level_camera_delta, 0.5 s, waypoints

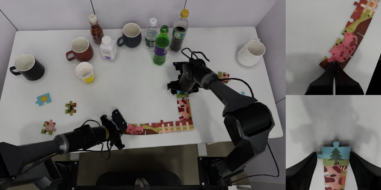R 183 828 329, -1 100 1, 100 1 8, 62. L -69 834 161, 45 85 28, 54 -1 -84, 0. Camera 848, 2 94 35, 100 -2 0

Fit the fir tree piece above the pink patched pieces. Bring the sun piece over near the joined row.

R503507496499503499489 L494508497498500503500
